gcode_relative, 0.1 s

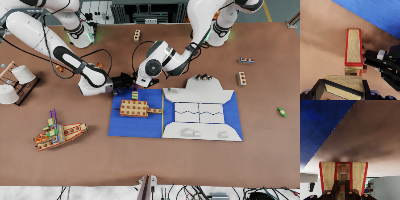R 360 -89 48, -41 80 -44, -88 -47 -2, 13. L 343 -37 123, -46 -21 -86, 44 -90 -2, 63. Camera 826 30 936, -33 -2 -94, 0 100 -2

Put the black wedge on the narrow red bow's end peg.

T1 G91 G1 X0.0 Y0.0 Z0.0 A0.0 B0.0 C0.0 S0.0
T2 G91 G1 X0.0 Y0.4 Z-1.5 A0.0 B0.0 C0.0 S23.8
